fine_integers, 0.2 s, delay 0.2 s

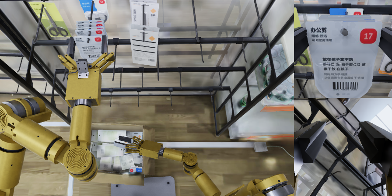R 327 99 596, 31 93 -20, -61 36 71, 43. L 517 111 1244, 99 0 -17, 0 -100 0, 83. Camera 68 -50 1909, 35 -1 -94, -5 -100 -1
32680,9921,59610,-4461,19771,14165,4333,51666,11148,124411,24008,3,20243,8302

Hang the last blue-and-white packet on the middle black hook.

32685,9913,59605,-4464,19771,14162,4473,51675,11158,124318,24073,-4,20164,9100
